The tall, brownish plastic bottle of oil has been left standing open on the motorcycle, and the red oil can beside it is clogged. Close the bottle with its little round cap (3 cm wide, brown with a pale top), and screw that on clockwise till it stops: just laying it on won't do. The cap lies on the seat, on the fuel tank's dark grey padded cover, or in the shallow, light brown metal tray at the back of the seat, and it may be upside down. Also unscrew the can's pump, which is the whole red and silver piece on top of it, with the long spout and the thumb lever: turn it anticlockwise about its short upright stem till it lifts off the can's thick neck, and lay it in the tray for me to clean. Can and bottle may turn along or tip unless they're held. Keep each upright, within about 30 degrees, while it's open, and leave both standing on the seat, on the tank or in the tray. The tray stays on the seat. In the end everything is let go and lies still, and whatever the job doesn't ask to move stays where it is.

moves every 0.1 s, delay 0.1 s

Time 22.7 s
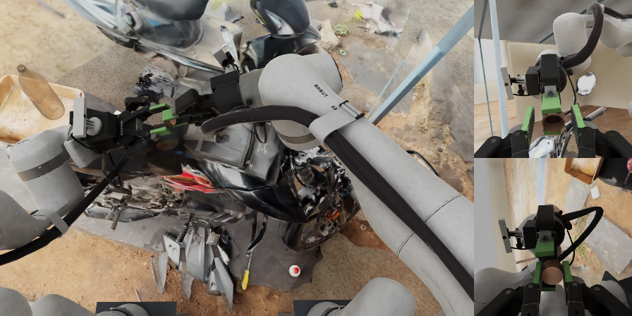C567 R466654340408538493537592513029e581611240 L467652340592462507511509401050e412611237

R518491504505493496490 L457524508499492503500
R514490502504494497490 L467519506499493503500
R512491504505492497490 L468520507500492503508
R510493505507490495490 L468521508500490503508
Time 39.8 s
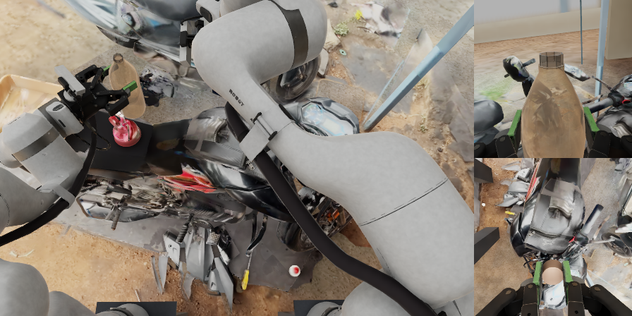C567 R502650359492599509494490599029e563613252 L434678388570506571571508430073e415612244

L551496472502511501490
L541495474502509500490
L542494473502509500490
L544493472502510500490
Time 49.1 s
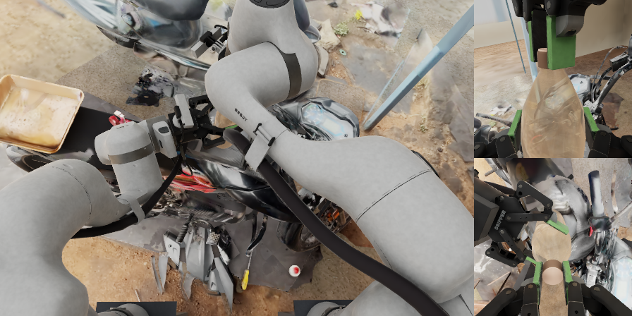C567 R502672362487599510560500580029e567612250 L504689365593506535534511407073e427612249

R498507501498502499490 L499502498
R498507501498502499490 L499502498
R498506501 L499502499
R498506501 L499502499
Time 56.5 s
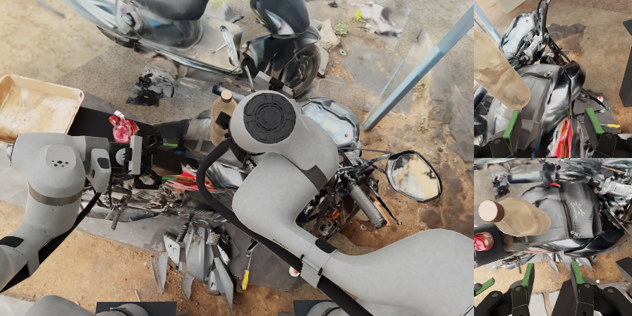C567 R507674339494591542590523462050e591612224 L466698333584552515499528404080e406614215

R502545479518492496500 L480506487501508514494
R499544482518492496500 L480505489501509514495
R493545485517493495500 L480505493500510514495
R489544488516493495500 L479506496499510514495
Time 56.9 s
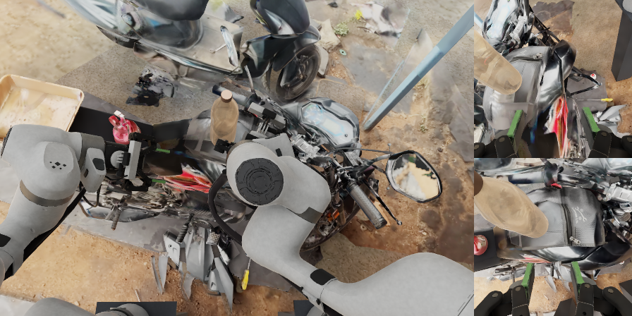C567 R507687336496584554592524470050e592613218 L458701331575565511488530406074e407614213

R485542491515493495500 L480507498499510514494
R478542496513493495500 L478510503498510515494
R472543499512493495500 L477514508497511516494
R470541501510493496500 L478516510496511516495
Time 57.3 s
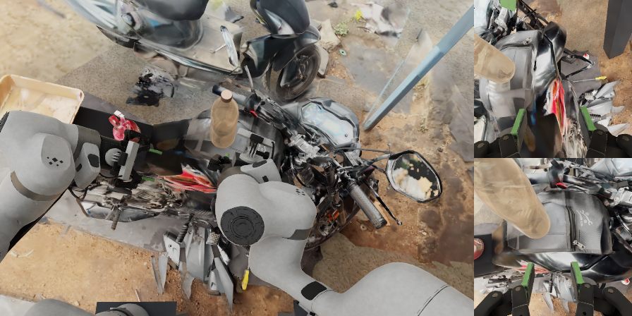C567 R503698335498575566594523476050e585612217 L452701332566575508476531408065e408614213

R465540503509493496500 L478518515495511516494
R462537505509493496500 L478518518495511516494
R458534507509493496500 L477519519495512516495
R454533509508493496500 L477519522495512516495
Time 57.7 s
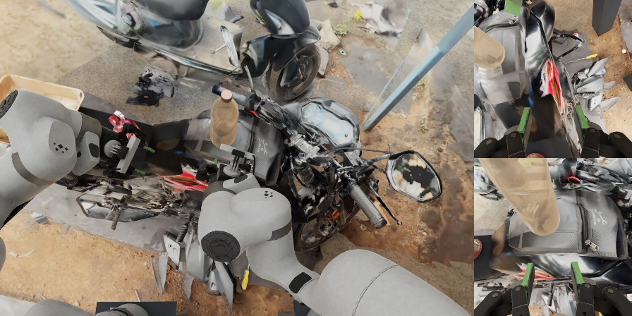C567 R495708336500568573596521481050e574611224 L445704337553585504464526411057e412612220

R453532510508493496500 L476519523496513515495
R452532511508493496500 L476520525496513515494
R463524507505494497500 L483517517495511511500
R463524507505494497495 L483517518495511511494
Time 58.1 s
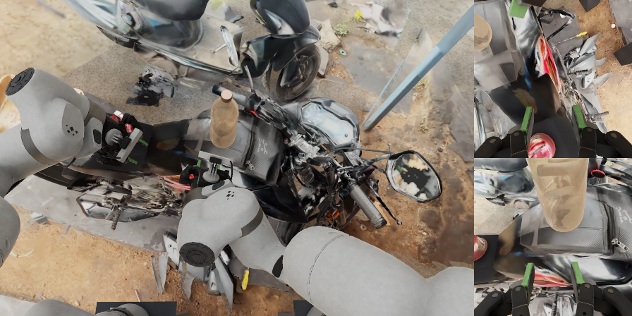C567 R483717339500563578597519485050e564611237 L438707344539592500453520414052e415611229

R461522508506494496495 L482518521495512512494
R457522508507494496495 L479519525495513514495
R463519503505494497500 L484517519495511510500
R460521503505494497500 L484519522495511510494
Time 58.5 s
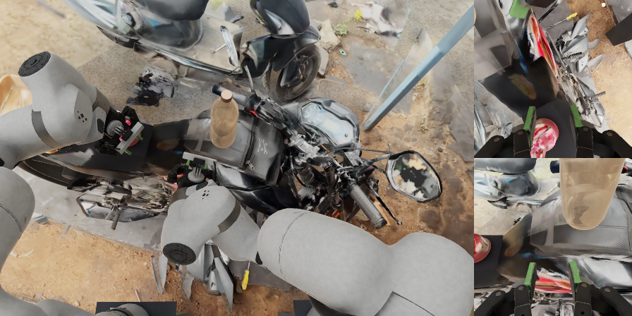C567 R474722343501559581598517487045e557614247 L432710352527596498444514418046e419611238

R457521505506494497500 L482520525495512511494
R453522506507494496500 L479521530495513514495
R460519503505494497500 L485519523495511511500
R458520503505494497500 L485521527494511511495
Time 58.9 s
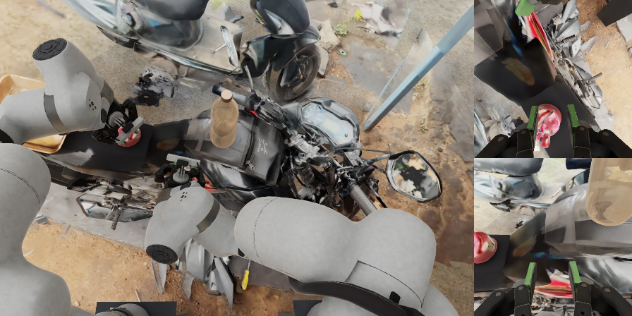C567 R465727346502555583598515488045e549618256 L427713360515599497436507423040e422612247

R456520505505493497500 L484523530494512511495
R451519507507493497500 L480525534495513513495
R459516504505494497500 L485522526495510510500
R458517504505494497500 L485524529495510511500
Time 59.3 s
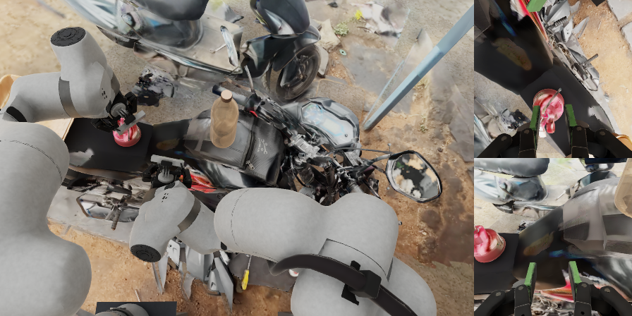C567 R455732349502553585599513490045e542624264 L422716369503600496430499429035e426614257

R456517505506494497500 L485525532495511511500
R451516507507493496500 L482526537495513513500
R458514505506493496500 L486524531495511510500
R455516505505493496500 L488524528496510509500
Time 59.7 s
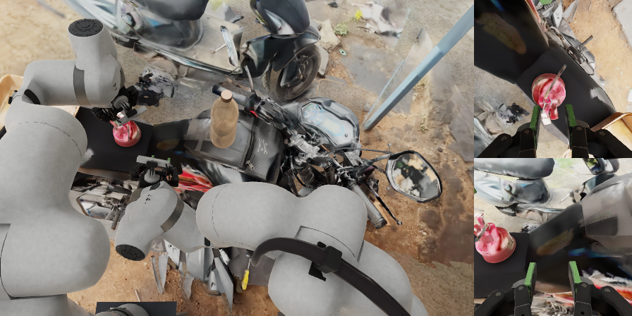C567 R445736352502550587599513490045e534631270 L418720378492600495425491435035e430618266

R453515507506493495500 L488524526496509508500
R448515509506492494500 L487522525496509509500
R457511506506492494500 L490519518496508507500
R455512506506492494500 L493516511496506504500e500513519
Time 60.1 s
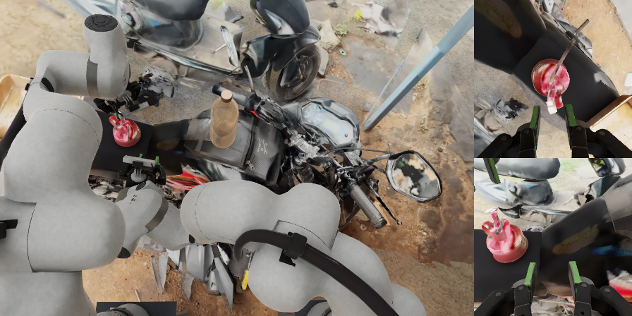C567 R435740355502547588599512491045e527640273 L415723386484599496422484440035e432623274

R455511506506493494500 L495514504496504502500e497509513
R455510506506493494500 L496512500496503501500
R456509504506493495500 L496511497496502500500
R463507502505493495500 L496511496496502500500
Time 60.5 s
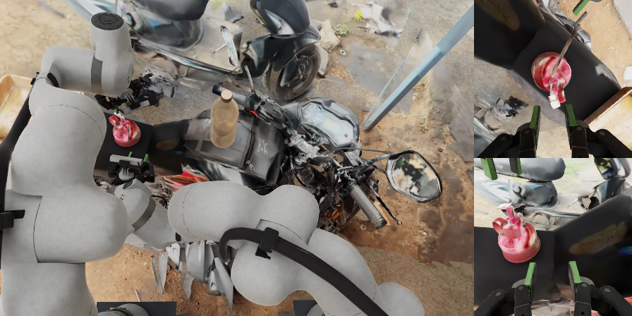C567 R426744358503545589599510492045e521648275 L414724389481598496421482442035e433625277

R468505501505493495500 L498511496496502500500
R471503500505493495500 L499509497497502500500
R473501499505492495500 L500505498
R475500498505492496500
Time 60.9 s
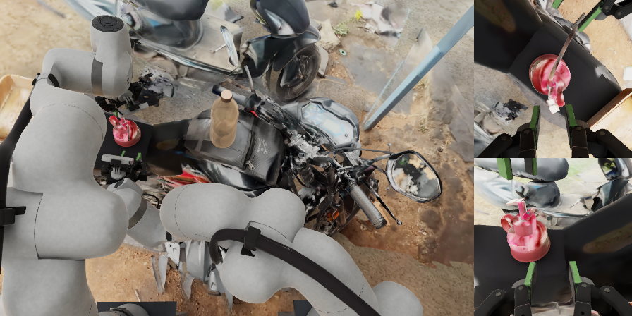C567 R420746360503544590599510492045e516655276 L414727388481598494420481443035e432625278

R476500497505493496500 L500497499
R477500496505493495500 L500497499
R477500496505493495500 L500498499
R477500495505493495500
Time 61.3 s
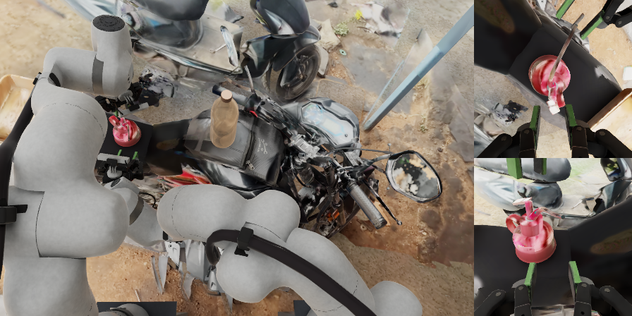C567 R417747362503543590599509493045e515658276 L414727389481598493419480444035e432626279

R480499494504493496500
R483498494504493496500
R485497493504493496500
R486496493504493495500
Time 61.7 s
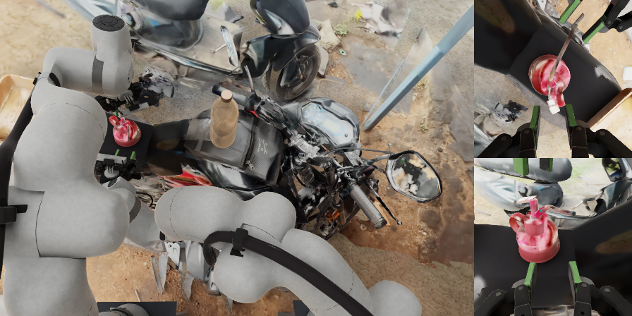C567 R415748362503543590599509493045e513661276 L414727389481598493419480444035e432626279

R487496492504493495500
R487497492504493495500
R488498493503494497500
R492499495502496498500
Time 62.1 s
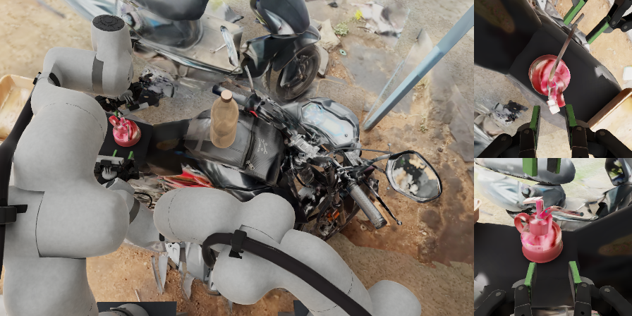C567 R413747361501541591600507496045e513661275 L414727389481598493419480444035e432626279

R496500498
hold
R500500502
hold
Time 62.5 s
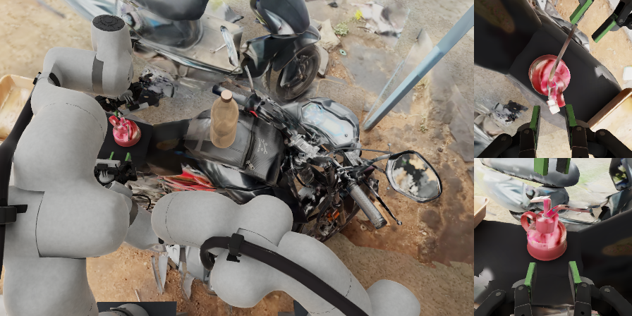C567 R411747360499539592600505499045e512661274 L414727389481598493419480444035e432626279

hold
hold
hold
hold
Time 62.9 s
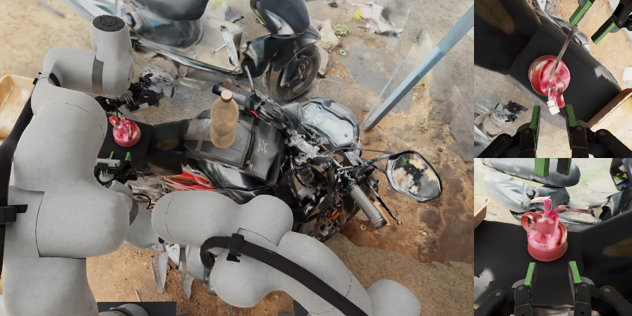C567 R411747361499539592600505499045e512661274 L414728388481598493419480444035e432626279

hold
L499508498
L498517497500499500500
L497525497
L496530499
L495532501
L494533504
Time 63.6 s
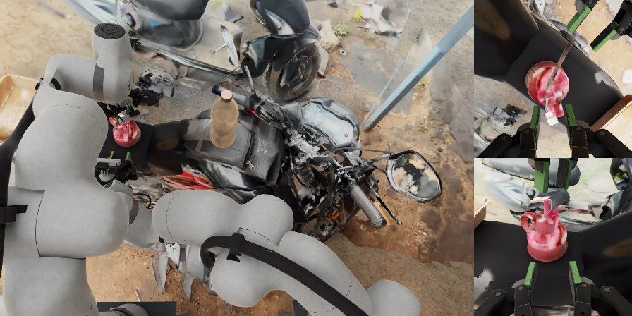C567 R411747361499539592600505499045e512661275 L413733385481598492419480444035e432626279

L495528506
L496524508
L497518509
L498514510
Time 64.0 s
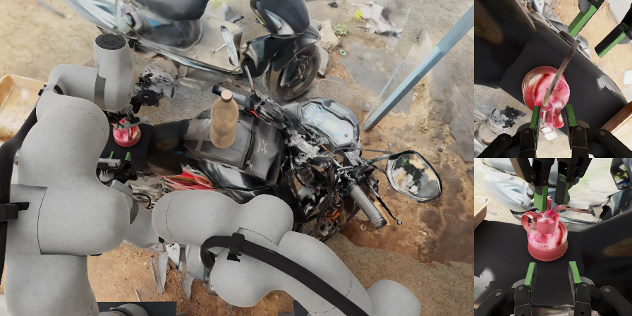C567 R411747361499539592600506499045e512661275 L412739384481598492419480444035e432626280

L499511510
L499509510
L499509510e496507509
L499509510
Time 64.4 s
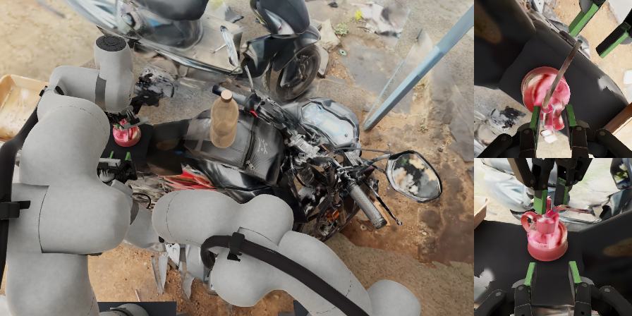C567 R411747361499540592600506499045e512661275 L411740384481598492419480444035e432627280

L499508509501499500465
L498505507500499501465
L499502506500499501467
L499499505500500501485
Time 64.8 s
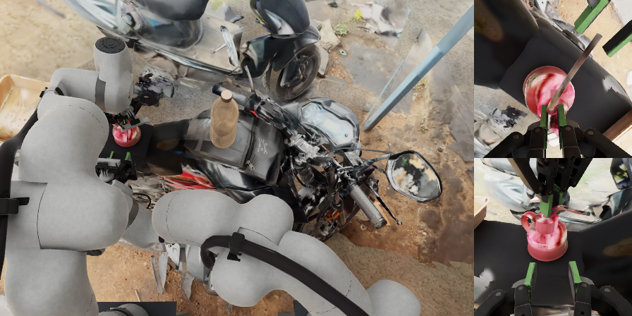C567 R411747361499540592600506499045e512661275 L411742386482598493419481444014e431628281

L498499503500500501487
L498499502499500501487
L498499501499500501487
L498499500
